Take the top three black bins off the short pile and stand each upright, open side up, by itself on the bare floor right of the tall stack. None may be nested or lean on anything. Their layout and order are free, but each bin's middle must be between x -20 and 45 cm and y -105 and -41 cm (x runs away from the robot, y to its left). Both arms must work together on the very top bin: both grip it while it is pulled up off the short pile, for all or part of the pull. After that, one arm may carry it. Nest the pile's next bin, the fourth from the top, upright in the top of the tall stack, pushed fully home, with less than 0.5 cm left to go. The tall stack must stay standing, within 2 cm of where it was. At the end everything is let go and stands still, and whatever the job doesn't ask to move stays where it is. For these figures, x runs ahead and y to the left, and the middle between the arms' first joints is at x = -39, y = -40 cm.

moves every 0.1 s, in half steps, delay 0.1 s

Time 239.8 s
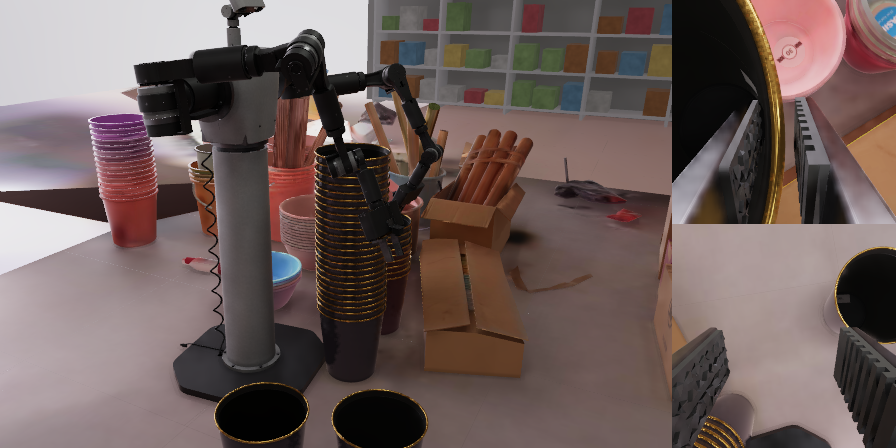C520 R541665628534591475440500420048e482525619 L559700823463589527561501580007e553561832

L500500500500502500494
L500500500500500500494
L500500500500500500494
L503488501
L506476498
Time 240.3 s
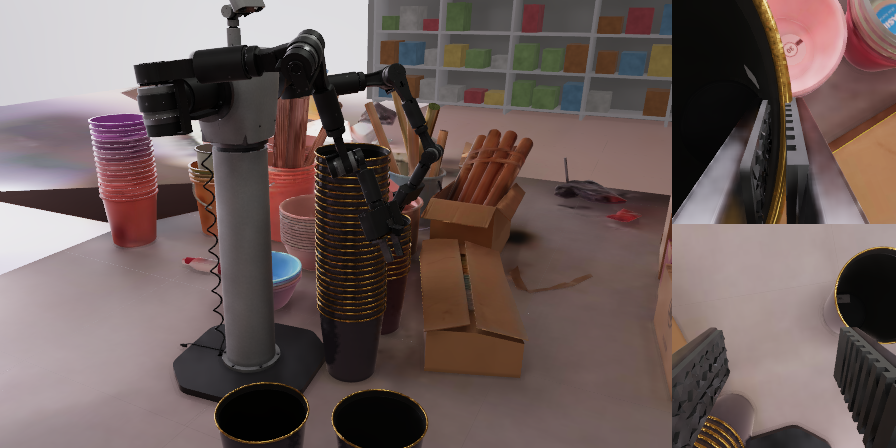C520 R541665628534591475440500420048e482525619 L560700823464589527561500579007e553560832

L508472497
L508474497
L506486498
L502496499
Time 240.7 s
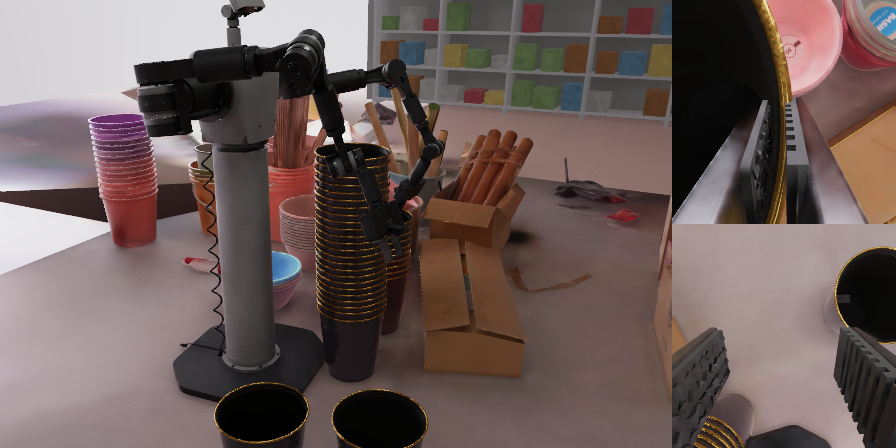C520 R541665628534591475440500420048e482525619 L561695823464589528561500579007e553557833

hold
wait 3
L501488497e501490491
L507454491504500505494e503464473
L514410486507502508494e504432452
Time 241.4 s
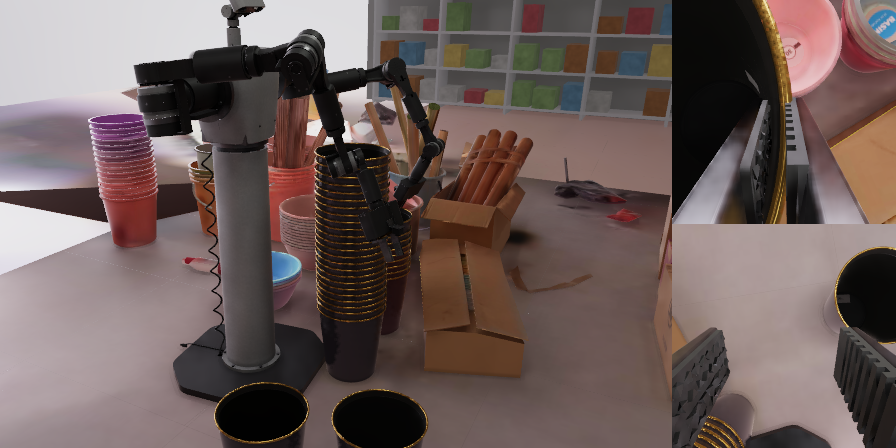C520 R541665628534591475440500420048e482525619 L560691823461588529561501580007e553551830

L521370482507502508494e498396435
L525332480510496509494e487366422
L527310480508490506494e470352417
L523294481505488502494e452342419
